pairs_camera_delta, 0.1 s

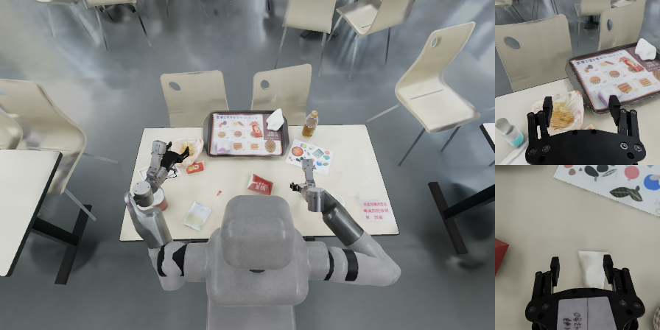R 238 88 1233, -4 -16 99, 100 -4 3, 55. L -284 -71 1114, 30 -69 66, 95 27 -14, 70. Camera 1198, 1 -46 -89

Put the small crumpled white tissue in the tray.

R: position x=+8 y=+13 z=-6 rotation rx=-1.0 ry=+0.2 rz=+0.1 grip=+1
